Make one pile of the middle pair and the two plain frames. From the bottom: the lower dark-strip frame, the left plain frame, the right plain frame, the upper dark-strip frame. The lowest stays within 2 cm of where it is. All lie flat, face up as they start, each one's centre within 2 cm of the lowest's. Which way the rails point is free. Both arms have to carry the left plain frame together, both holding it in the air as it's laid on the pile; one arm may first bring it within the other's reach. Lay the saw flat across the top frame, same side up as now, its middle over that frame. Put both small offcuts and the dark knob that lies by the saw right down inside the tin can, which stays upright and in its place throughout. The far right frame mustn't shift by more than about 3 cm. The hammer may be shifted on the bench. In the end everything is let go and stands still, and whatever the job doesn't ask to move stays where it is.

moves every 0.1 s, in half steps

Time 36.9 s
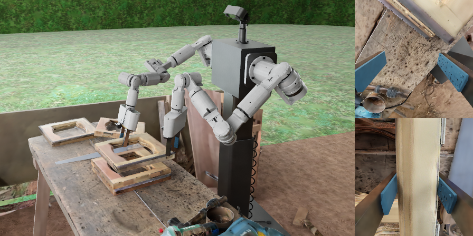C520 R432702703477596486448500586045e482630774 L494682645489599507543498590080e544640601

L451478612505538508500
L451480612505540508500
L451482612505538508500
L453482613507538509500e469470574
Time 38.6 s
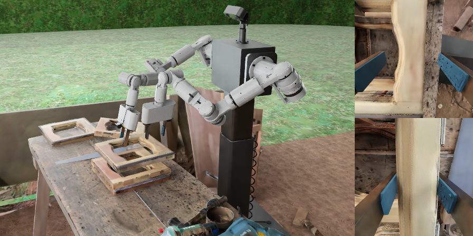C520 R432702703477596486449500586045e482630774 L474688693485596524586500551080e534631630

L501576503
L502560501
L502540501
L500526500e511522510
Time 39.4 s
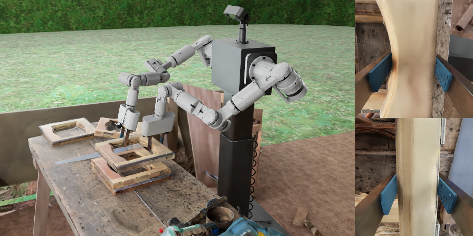C520 R432702703477596486449500586045e482630774 L473702693485596525586500551055e537640632

L500500500500500500460
L500500500500500500460
L500500500500500500460
R498498499500498500528 L500500500500500500460
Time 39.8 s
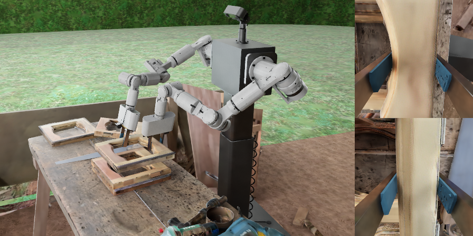C520 R432702702477596486448500586047e482630774 L474702692486596525586500552055e537640632

R500498500500498500528
R499498502500500500523
R499500502500500500509
R500476500
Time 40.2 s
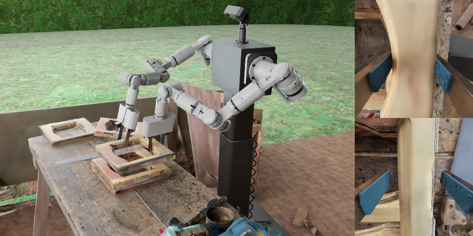C520 R431700702477596485448501586073e481629774 L474703692486596524586499552055e537640632

R500454500
R495442530500502500500
R491436560499504502500
R482468596499508504500
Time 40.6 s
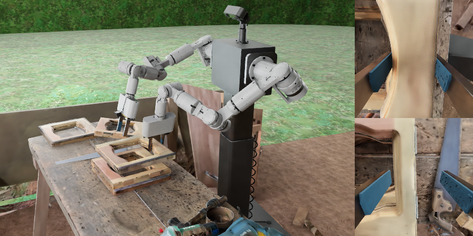C520 R430688710475596484451501587073e477629783 L474703692486596524586499552055e538640631

R480502620499512504500
R478516630499512504500 L508496477
R479514628499512504500 L516494457e514524467
R479514628499512504500 L523494432e520530450
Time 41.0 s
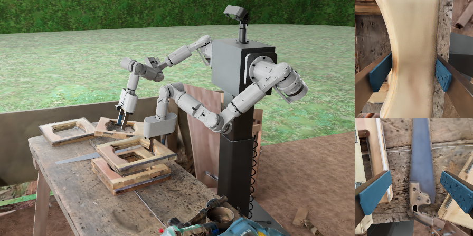C520 R425690737471594485460502591073e473637807 L477701686486596525586499551055e539643626

R479512627499512504500 L528490417
R479512628499512504500 L530490413
R479512628499512504500 L530492411
R481512629499514504500 L530490411
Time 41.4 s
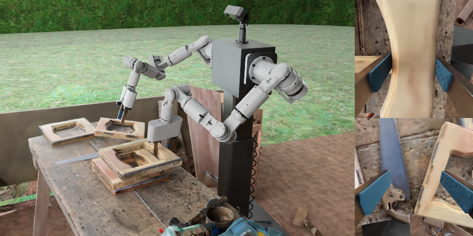C520 R422692761467593486467502594073e474641829 L482699670486596525586499551055e544647613

R481512629499514504500 L530490411
R481512627499512504500 L530490411
R481512627499512504500 L530490411e535510445
R481512629499512504500e547488598 L530488413e534508447
